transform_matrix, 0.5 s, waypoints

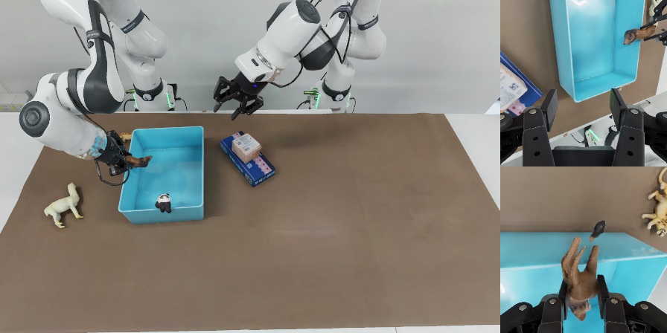R 477 -368 132, -38 17 -91, -92 -20 34, 30. L 418 -64 273, 3 -55 -83, 0 -83 55, 56. Camera 1044 -27 873, -59 4 -81, 3 100 3
right matrix: 0.126 -0.917 -0.379 0.477 -0.963 -0.204 0.174 -0.368 -0.237 0.343 -0.909 0.132; gripper: 0.030
left matrix: 1.000 0.001 0.028 0.418 0.017 -0.833 -0.553 -0.064 0.022 0.554 -0.832 0.273; gripper: 0.056

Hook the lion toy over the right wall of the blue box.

right matrix: 0.200 -0.907 -0.369 0.483 -0.977 -0.212 -0.010 -0.357 -0.069 0.363 -0.929 0.115; gripper: 0.000
left matrix: 1.000 0.002 0.027 0.418 0.017 -0.832 -0.554 -0.064 0.022 0.554 -0.832 0.273
